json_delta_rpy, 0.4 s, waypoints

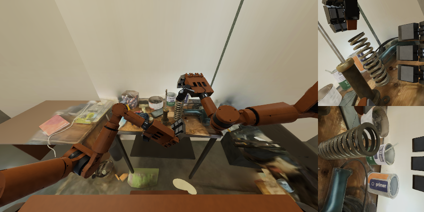R 627 -153 236, 21 26 -94, -77 64 0, 92, tips -132 -38 142, -197 -143 126, -174 -174 123, -148 -200 110. L 493 -38 106, 99 -11 0, -11 -97 24, 66, tips -134 55 133, -158 129 129, -134 157 128, -107 181 117. Base. Head 0 36. Camera 82 1 543, 81 0 -59, 0 -100 0

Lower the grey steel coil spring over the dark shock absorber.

{"right": {"position": {"x": -1.0, "y": 6.7, "z": -40.3}, "rotation": {"roll": 0.3, "pitch": -0.4, "yaw": 0.0}, "grip": 0.80, "thumb": {"thumb_x": 0.3, "thumb_y": 0.0, "thumb_z": 0.1}, "index": {"index_x": 0.5, "index_y": 0.3, "index_z": 0.2}, "middle": {"middle_x": 0.4, "middle_y": 0.3, "middle_z": 0.2}, "ring": {"ring_x": 0.4, "ring_y": 0.3, "ring_z": 0.2}}, "left": {"position": {"x": 0.1, "y": 0.2, "z": 0.0}, "rotation": {"roll": 0.0, "pitch": 0.1, "yaw": 0.1}, "grip": 0.53, "thumb": {"thumb_x": 0.2, "thumb_y": -0.2, "thumb_z": 0.2}, "index": {"index_x": 0.7, "index_y": -0.6, "index_z": 0.1}, "middle": {"middle_x": 0.8, "middle_y": -0.7, "middle_z": 0.2}, "ring": {"ring_x": 0.5, "ring_y": -0.5, "ring_z": 0.1}}}
